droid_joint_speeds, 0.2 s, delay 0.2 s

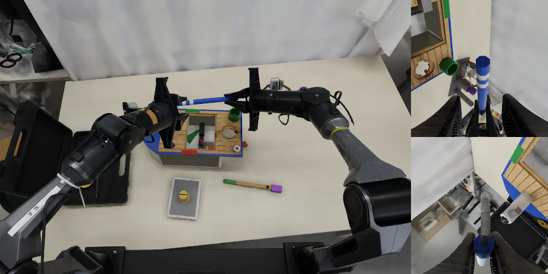R joints 2 100 -71 76 54 27, 407 -84 280, 38 83 -41, -70 -3 -71, 13. L joints -34 84 -74 -3 32 -113, 355 46 324, 63 -48 -61, 71 3 71, 36. Camera 0 -11 866, 45 0 -90, -3 -100 -1

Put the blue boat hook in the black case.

[0.00, 0.00, 0.01, 0.00, -0.01, 0.00, 1.00, 0.00, 0.12, -0.04, 0.01, -0.08, 0.02, 0.64]
